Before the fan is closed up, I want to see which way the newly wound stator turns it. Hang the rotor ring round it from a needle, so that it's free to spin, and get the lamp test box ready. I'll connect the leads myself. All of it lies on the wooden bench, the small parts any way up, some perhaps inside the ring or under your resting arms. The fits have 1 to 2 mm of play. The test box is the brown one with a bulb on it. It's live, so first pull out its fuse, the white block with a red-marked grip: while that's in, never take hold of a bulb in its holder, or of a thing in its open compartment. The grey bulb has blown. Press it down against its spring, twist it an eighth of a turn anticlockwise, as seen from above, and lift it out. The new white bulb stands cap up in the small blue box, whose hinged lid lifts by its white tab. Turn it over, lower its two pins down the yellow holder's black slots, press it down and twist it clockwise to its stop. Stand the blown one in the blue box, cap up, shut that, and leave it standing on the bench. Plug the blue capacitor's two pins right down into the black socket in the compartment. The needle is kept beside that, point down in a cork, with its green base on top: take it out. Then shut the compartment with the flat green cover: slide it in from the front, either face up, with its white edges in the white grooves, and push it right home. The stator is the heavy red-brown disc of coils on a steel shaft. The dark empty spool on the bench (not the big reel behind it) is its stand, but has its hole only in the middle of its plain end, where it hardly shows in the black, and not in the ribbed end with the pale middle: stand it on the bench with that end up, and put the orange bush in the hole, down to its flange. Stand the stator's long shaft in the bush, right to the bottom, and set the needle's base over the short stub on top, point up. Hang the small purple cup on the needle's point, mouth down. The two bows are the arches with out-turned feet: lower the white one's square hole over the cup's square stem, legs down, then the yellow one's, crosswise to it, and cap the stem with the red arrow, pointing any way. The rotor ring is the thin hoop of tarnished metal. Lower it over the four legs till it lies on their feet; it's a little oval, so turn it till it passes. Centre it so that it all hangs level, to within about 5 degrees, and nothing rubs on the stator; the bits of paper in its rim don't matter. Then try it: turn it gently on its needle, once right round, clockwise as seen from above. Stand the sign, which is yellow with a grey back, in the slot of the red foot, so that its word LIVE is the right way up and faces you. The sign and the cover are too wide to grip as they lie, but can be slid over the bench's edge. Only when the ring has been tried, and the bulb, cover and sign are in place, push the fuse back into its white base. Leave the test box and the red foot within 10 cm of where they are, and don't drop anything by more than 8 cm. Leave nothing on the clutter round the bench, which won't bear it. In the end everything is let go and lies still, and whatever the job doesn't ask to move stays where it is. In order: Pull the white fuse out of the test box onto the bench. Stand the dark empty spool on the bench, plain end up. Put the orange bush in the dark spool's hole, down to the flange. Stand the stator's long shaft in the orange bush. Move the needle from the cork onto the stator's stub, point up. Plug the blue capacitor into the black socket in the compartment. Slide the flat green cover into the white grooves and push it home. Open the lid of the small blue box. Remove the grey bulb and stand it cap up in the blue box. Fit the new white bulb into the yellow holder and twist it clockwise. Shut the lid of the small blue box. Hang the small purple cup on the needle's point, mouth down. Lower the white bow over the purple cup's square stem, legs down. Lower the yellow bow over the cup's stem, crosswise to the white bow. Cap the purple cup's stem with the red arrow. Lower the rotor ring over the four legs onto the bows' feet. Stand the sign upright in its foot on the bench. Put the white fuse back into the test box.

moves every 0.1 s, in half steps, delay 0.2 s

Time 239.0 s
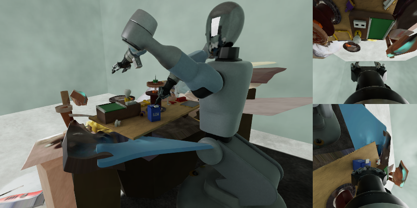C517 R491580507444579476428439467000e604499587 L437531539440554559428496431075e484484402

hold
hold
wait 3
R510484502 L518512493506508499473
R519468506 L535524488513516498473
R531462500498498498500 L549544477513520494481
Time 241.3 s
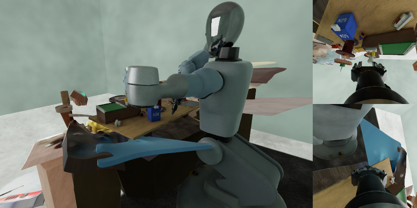C517 R520592491471590467423458453000e603498586 L466563522486541590403513479049e489525368

L519562485501518494500
L516580479499518492500e498514502
L509556483497512495500e498510502
L505552487499512496500
L510556490499518496500
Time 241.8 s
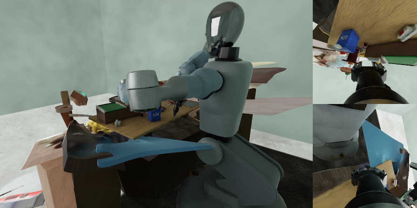C517 R521593490472590467423458452000e602498586 L470576519500541591402516493049e489527368

L507568485495516493500
L505554487497512495500
L502538490498508498500
L503530492498506498500
L503528492498506498500
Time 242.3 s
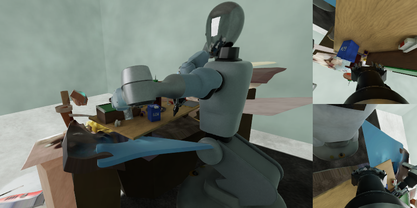C517 R521593490471590467423458452000e602498586 L472587516514541590402519506049e485525372

L503528492498506498500
L503526494498506498500
L503522494e493508507
L501518494498504498500e495510503
L501514496
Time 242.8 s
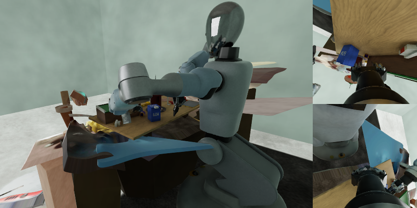C517 R521593490471590467423458452000e602498586 L473592515519541589403520512049e483524375

L498514498498502500500
L503514496498504498500
L502510498
L498508498
L500504498
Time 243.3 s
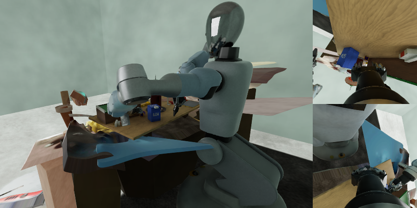C517 R521593490471590467423458452000e602498586 L473594515522541588403521515049e482525376

L500504498
L502504498
L502504498
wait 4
L504506511
L508512522
L515518531
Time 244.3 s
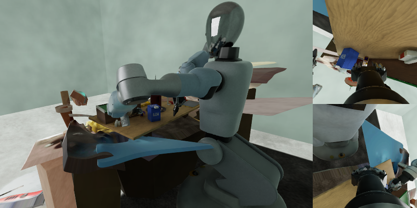C517 R521593490471590467423458452000e602498586 L473595515522541589403522514049e481525378

L514518533500502502500
L511516528
L506510523
L505508519
L503504517
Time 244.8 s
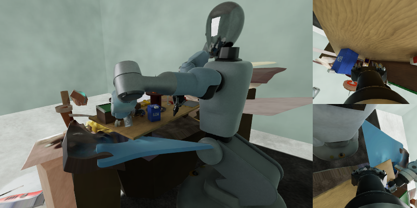C517 R521593490471590467423458452000e602498586 L476599523523541588403522515049e476523385

L501504514
L500502510
L500502510
L500502512
L501502514
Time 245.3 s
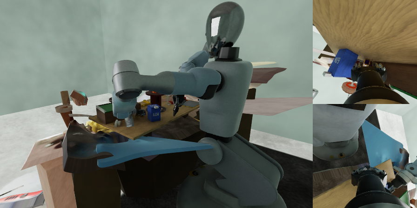C517 R521593490471590467423458452000e602498586 L477601526523541588403522515049e474523389

L500500510
L499498506e500510500
L498498502e501510496
L496498499500500500460
L496498501500500500460
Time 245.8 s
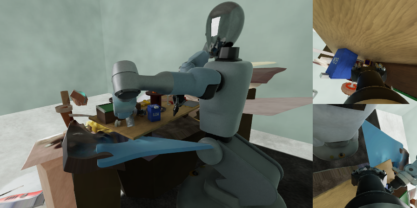C517 R521593490471590467423458452000e602498586 L478601527523541588404522515049e474524390

L496498501500500500464
L498498502500500500467
L498498502502500500467
L498498502502500500467
hold
